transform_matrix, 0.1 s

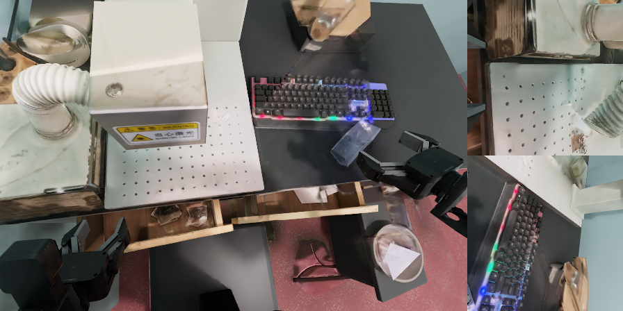R 261 -323 141, 79 24 -56, 28 -96 0, 107. L 175 210 41, 73 -5 -68, -7 -100 0, 59. Camera 157 28 497, 28 -17 -95, -14 -98 14
right matrix: 0.542 0.284 0.791 0.261 0.156 -0.959 0.237 -0.323 0.826 -0.005 -0.564 0.141; gripper: 0.107
left matrix: 0.682 -0.066 0.729 0.175 -0.042 -0.998 -0.051 0.210 0.731 0.004 -0.683 0.041; gripper: 0.059

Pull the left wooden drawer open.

left matrix: 0.719 -0.059 0.692 0.175 -0.037 -0.998 -0.046 0.207 0.694 0.008 -0.720 0.029
